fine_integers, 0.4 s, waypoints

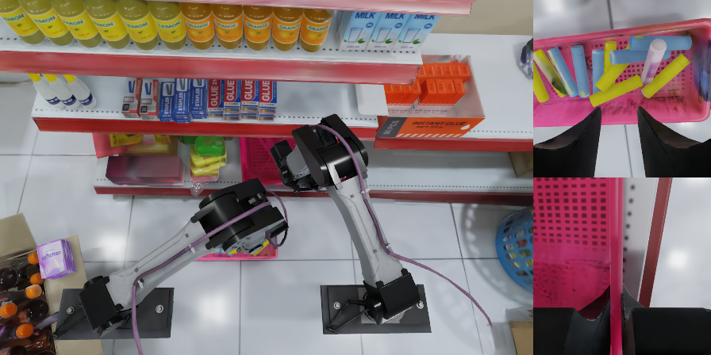R 378 -181 160, 25 -53 -81, -97 -10 -23, 5. L 205 11 133, 42 7 -91, -11 -99 -12, 34. Camera 9 -3 1184, 35 -5 -94, -2 -100 4
37782,-18133,16027,20049,-19507,8439,485,20521,1130,13278,-29700,2016,-6410,3393

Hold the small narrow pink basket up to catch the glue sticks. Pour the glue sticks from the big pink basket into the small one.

40192,-18586,15559,19456,-19933,9400,0,20215,-3897,12200,-29258,1473,-7073,3344
